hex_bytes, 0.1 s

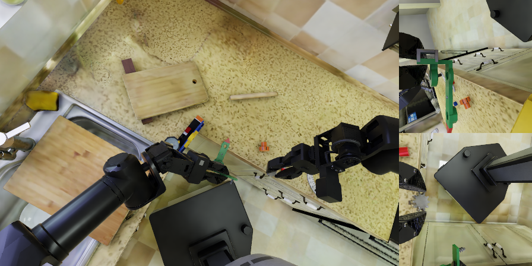R 341 649 0, -27 92 -27, -91 -15 39, 33. L 182 662 -6, 82 55 -17, 37 -27 89, 6. Camera 799, 14 97 19, 99 -14 0

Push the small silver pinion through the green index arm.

81B8487FB7EB82081DFFF7FC7F67FE7FC80C816FFF
